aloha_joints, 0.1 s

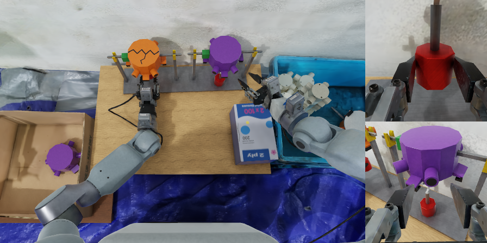R joints 23 18 -97 109 77 16 9, 539 -205 375, 78 48 -39, 52 -85 -1, 45. L joints 46 -64 26 -71 -32 -24 -41, 627 151 245, 100 2 -5, 2 -100 0, 42. Camera 143 1 1184, 28 1 -96, 0 -100 -2
[0.799, -1.124, 0.452, -1.247, -0.563, -0.423, -0.719, 0.41, 0.409, 0.313, -1.692, 1.904, 1.336, 0.279, 0.166, 0.44]

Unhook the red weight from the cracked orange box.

[0.799, -1.125, 0.452, -1.247, -0.565, -0.424, -0.718, 0.00, 0.409, 0.313, -1.692, 1.904, 1.336, 0.279, 0.166, 0.45]
